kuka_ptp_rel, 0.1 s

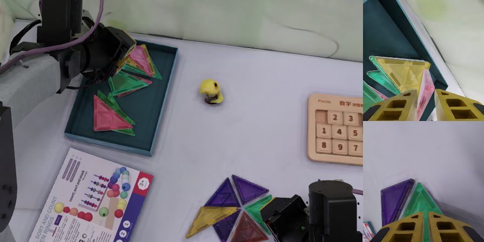R joints 12 55 15 -17 -16 61, 203 -141 25, 44 37 -82, -56 -60 -58, 4. L joints 0 113 69 -9 26 -60, 471 150 58, 53 -45 -72, 56 -45 70, 16. Camera 56 -2 817, 35 4 -94, 11 -99 0

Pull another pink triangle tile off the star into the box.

R: GRIP(4.1)
L: PTP_REL {A1 0.06, A2 -0.15, A3 -0.08, A4 -0.06, A5 0.02, A6 0.02}
L: GRIP(15.5)
